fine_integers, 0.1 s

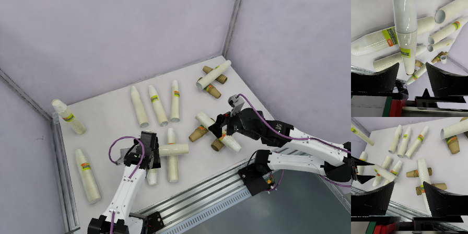R 218 -165 221, 84 30 -45, 19 -94 -28, 85. L 254 116 131, 49 -15 -86, 82 -27 51, 80. Camera -98 181 1002, 47 -22 -86, -43 -90 0
21804,-16546,22136,-24172,-268,-14121,8540,25427,11560,13109,21717,15679,4386,8041

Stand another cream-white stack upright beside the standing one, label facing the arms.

21805,-16546,22141,-24165,-274,-14135,8540,24614,11603,12412,21814,15550,4010,8020
